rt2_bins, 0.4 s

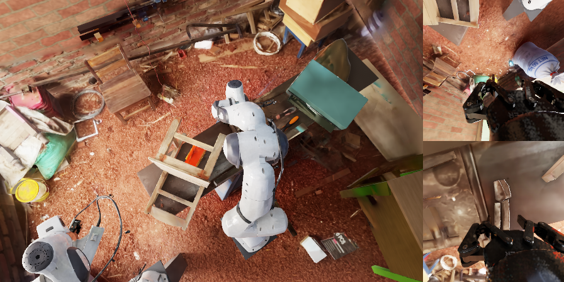R 489 -555 38, -20 5 -98, 22 97 1, 77. L 326 321 408, 19 18 -97, -68 73 0, 62. Camera 106 -148 1389, 25 -16 -95, -54 -84 0

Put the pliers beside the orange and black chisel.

0 125 128 115 128 128 129 177 128 128 128 128 128 128 76
